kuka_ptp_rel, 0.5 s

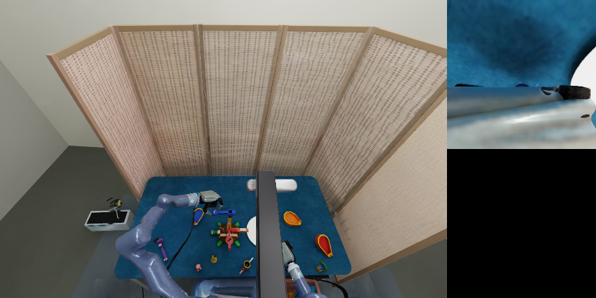R joints -10 -93 20 -90 72 -51 92, 337 -286 41, 33 -37 -87, 74 67 0, 20, tips -33 85 129, -31 129 131, -28 83 92, -42 84 79, -72 97 93. L joints -75 -46 -8 -75 -33 -43 -279, 419 148 333, -55 -30 -78, 63 -76 -15, 36, tips 18 77 125, 15 136 127, 15 85 84, 29 85 71, 58 99 87. Camera -56 73 1302, 70 4 -72, 5 -100 0

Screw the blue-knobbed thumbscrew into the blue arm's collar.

R: GRIP(0.0)
L: PTP_REL {A1 -0.08, A2 2.56, A3 -1.14, A4 -4.25, A5 -0.23, A6 3.66, A7 2.73}
L: GRIP(0.0)
